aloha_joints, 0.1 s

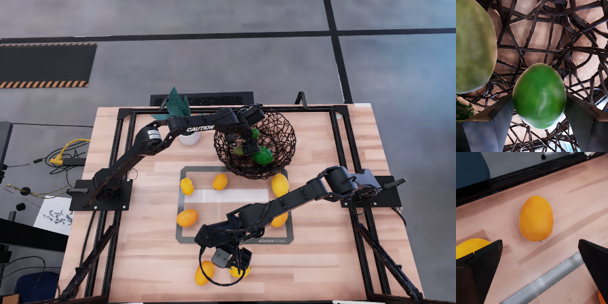R joints 21 134 111 -35 -14 -40, -237 69 97, -40 41 -82, 48 85 19, 79. L joints 22 142 117 -38 -6 -169, 235 -76 44, 28 -38 -88, 95 24 19, 51. Camera -292 23 1014, 42 0 -91, -1 -100 -1
[0.382, 2.480, 2.046, -0.663, -0.107, -2.942, 0.64, 0.361, 2.336, 1.946, -0.603, -0.236, -0.694, 0.99]

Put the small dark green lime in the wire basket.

[0.382, 2.482, 2.049, -0.665, -0.107, -2.942, 0.81, 0.366, 2.360, 1.967, -0.596, -0.234, -0.690, 1.00]
